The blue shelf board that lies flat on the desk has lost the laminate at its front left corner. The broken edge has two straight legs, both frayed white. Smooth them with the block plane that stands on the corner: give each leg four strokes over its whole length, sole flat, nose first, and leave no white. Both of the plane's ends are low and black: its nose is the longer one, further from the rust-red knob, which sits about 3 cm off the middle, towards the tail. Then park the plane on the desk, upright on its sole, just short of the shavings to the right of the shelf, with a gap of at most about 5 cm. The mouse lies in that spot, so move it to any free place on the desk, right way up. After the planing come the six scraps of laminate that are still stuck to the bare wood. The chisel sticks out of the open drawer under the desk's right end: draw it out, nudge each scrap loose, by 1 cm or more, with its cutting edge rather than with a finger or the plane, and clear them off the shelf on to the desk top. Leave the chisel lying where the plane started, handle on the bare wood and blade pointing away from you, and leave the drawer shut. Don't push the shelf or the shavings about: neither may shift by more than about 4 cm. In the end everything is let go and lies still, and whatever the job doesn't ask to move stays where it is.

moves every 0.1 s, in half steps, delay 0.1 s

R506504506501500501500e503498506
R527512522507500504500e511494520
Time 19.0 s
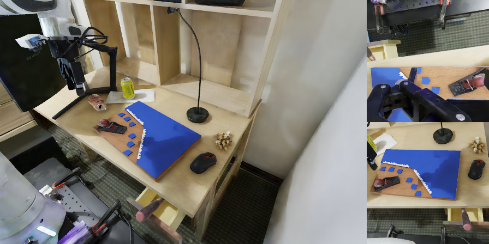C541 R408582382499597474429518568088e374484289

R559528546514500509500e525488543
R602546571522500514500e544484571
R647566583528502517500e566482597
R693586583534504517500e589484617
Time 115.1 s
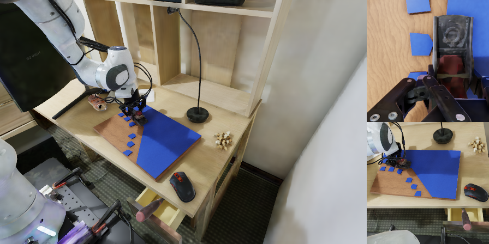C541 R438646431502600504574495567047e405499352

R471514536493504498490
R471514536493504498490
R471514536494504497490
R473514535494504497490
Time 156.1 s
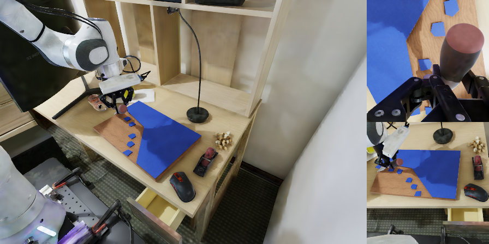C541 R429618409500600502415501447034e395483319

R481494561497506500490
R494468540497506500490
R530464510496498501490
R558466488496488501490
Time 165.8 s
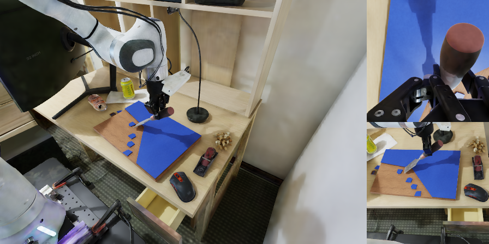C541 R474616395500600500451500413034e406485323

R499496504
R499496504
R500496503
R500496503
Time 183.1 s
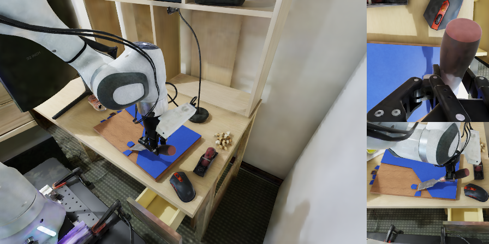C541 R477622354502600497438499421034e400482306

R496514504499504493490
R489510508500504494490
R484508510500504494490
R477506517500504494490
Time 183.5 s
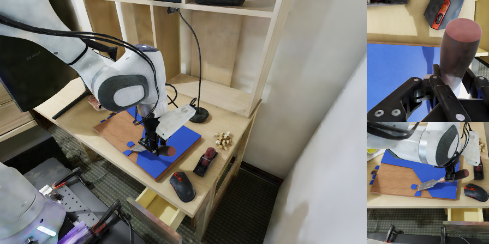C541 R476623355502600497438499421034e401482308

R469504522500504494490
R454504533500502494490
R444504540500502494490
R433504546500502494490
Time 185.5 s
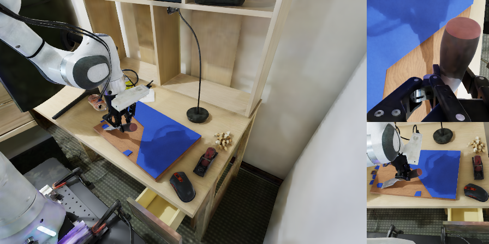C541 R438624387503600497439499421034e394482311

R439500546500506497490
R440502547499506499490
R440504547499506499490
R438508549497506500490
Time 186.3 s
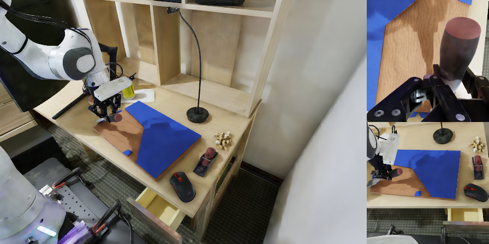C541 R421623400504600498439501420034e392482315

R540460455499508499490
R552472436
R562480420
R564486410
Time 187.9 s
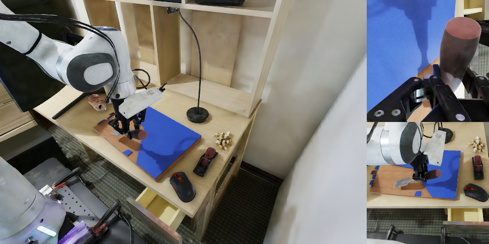C541 R453616367502600497435499424034e388481297

R556494417
R558498416499500496490
R559500415
R556502420
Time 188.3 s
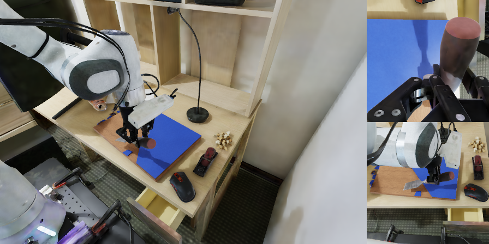C541 R463616355502600497434499425034e388482295

R556502429
R550502440
R547502451
R544504460
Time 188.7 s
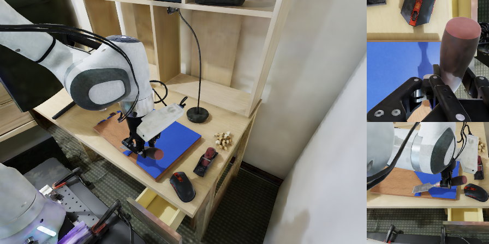C541 R469616346502600497434499425034e389482294

R540504467497500494490
R536506471497500494490
R533508474497500494490
R527514479497498494490
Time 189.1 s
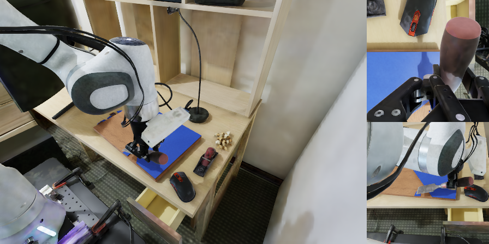C541 R472616342502600498433500425034e389482293

R521518485497498494490
R520524489497498494490
R517524492497498494490
R516520490497498494490
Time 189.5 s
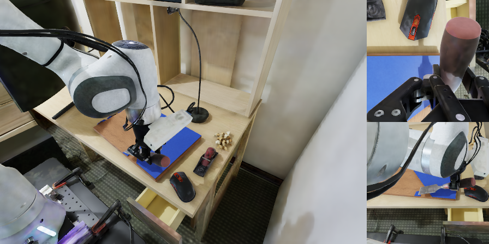C541 R473617341502600498433500425034e391482295

R513514490496498496490
R511510492
R513506493497498494490
R513504493497498494490
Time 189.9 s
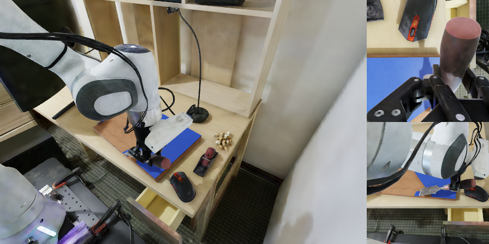C541 R474619341502600497434499425034e392482296

R513504493
R507504493
R503502497
hold
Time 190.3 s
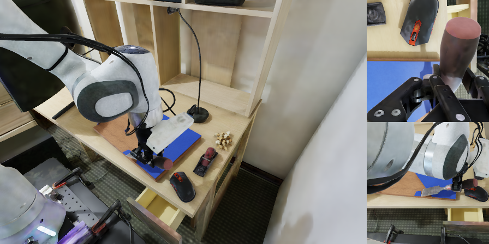C541 R475620340504600497434500425034e393481297

hold
hold
hold
hold
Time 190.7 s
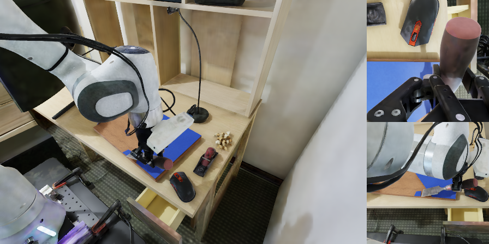C541 R475620340504600496435500424034e393481297

hold
R501502501497500494490
R503506503493498490490
R501512501494498491490
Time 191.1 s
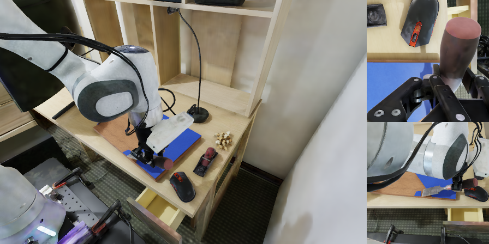C541 R476619340506600495434500425034e393481297

R496520501
R494526500
R496530499
R497526497
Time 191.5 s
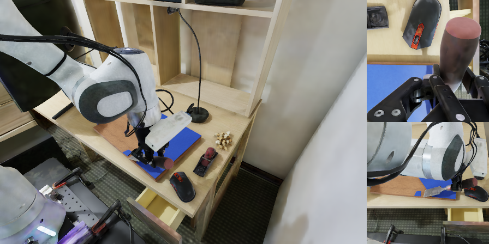C541 R476621341509599494435501424034e394481299

R497522497
R494514500
R490512504
R483508508
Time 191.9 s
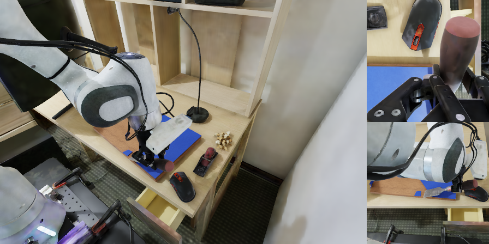C541 R476624341509599494435501424034e395481301

R479508512
R470506518
R466504522
R453504535
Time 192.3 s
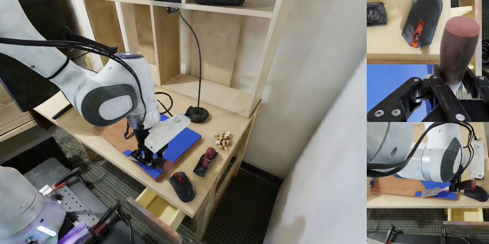C541 R474624342509599493435500424034e395481301

R440502544
R427502554
R416500560
R417498558
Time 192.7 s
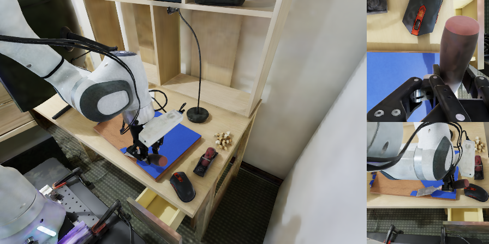C541 R468625349509599492435500424034e394481302

R420494553
R421494551
R423492550
R423492550
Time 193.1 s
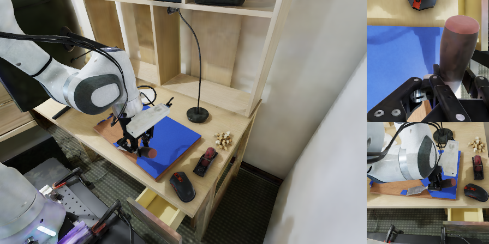C541 R460625356510599492436501423034e392481302

R423492550
R423492547
R422492546
R423492544
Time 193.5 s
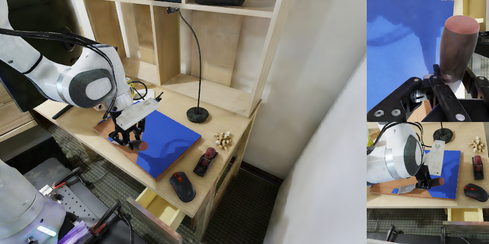C541 R451626364510599494436502423034e391481303

R423490541
R423490541
R424490543499504504490
R426490544497502506490
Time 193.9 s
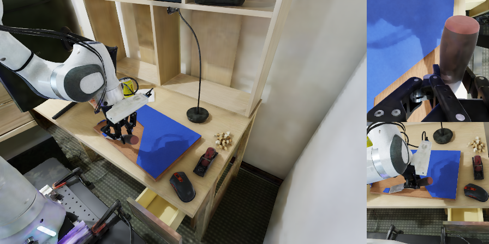C541 R442626372510599494436502423034e390481304

R427490546497502506490
R430490548497502506490
R431492550496502504490
R431496550496502504490
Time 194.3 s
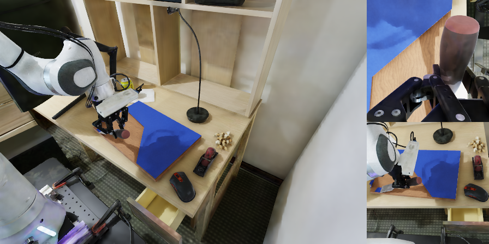C541 R432625380511599495436503423034e388481305

R431498550496502504490
R430500551494504506490
R430500551494504506490
R430502551494504506490
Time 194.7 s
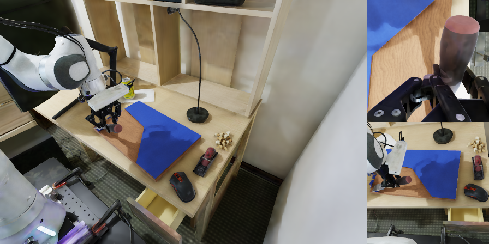C541 R424625386511599495436504423034e388481307

R430504551494502506490
R441504540494502506490
R453502529494502506490
R470472515494502506490
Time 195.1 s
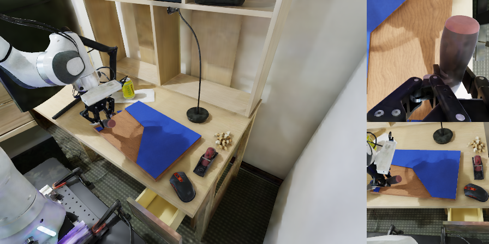C541 R416625394511599496436504423034e389481311

R483442503494504506490
R516434493496502504490
R540434484
R538448479
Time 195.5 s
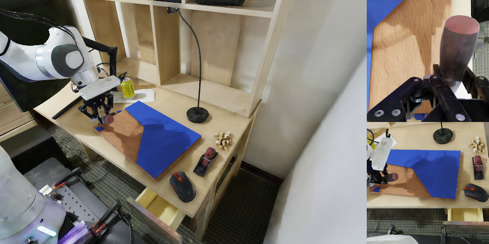C541 R417620396511599494434503425034e388481310

R544468474497498506490
R540482472497496506490
R539490474496496507490
R534492475496496504490
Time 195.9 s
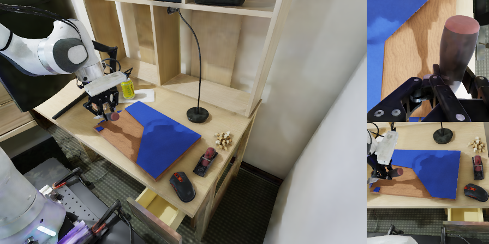C541 R423617394510599495433503426034e388481307

R529492478496496504490
R520498480496494504490
R513504482496494504490
R510510485497494503490
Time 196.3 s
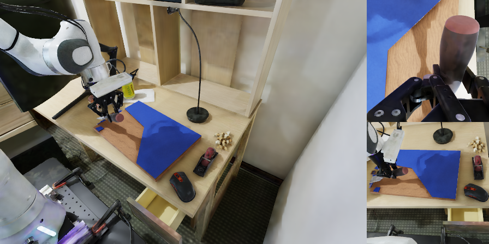C541 R428617392509599494433502426034e388481307

R507514485497494503490
R509518486497494503490
R507516490497494503490
R507512493500494503490
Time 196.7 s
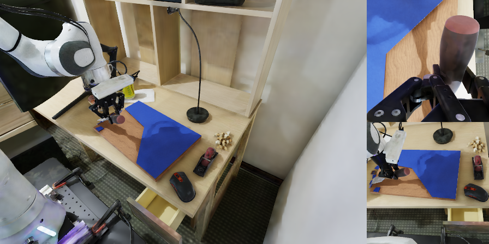C541 R428619391509599493433501426034e389481308

R504506496500494503490
R504504496500494503490
R503502494500494503490
R503502494500494503490
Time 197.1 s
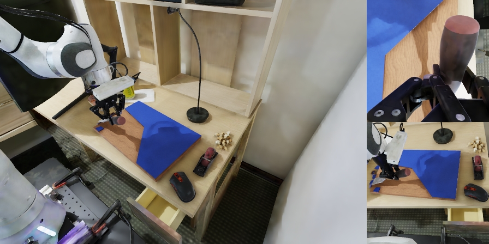C541 R429619391509599493433501426034e390481309

R501502496
hold
hold
R494500500
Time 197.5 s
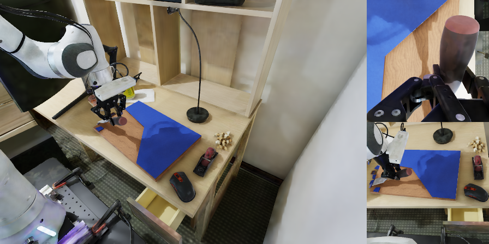C541 R430619390509599493435500424034e390481308

R494500503
R494500503
R494498503
R496498501
hold
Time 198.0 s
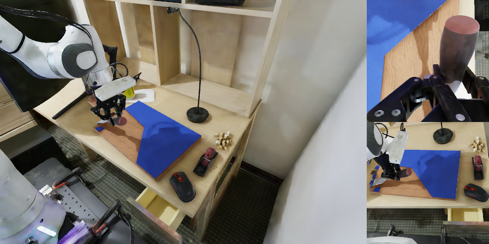C541 R429620390508599493435500424034e390481308

hold
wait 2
R507488496494494491490
R513478493489490486490
R521470490485486479490
